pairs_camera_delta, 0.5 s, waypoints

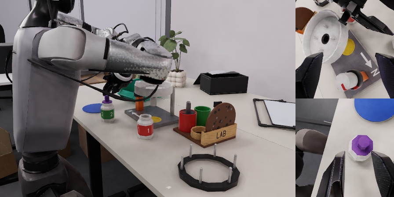R -127 -19 832, -50 59 63, 68 -18 71, 31. L -78 -100 874, 40 81 -43, -84 51 18, 63. Camera 327, 0 -96 -29

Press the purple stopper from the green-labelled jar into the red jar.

R: position x=+4 y=-8 z=+3 rotation rx=+1.2 ry=+0.6 rz=-0.4 grip=-1 | L: position x=-43 y=+37 z=+6 rotation rx=-15.1 ry=-18.2 rz=+7.1 grip=-1
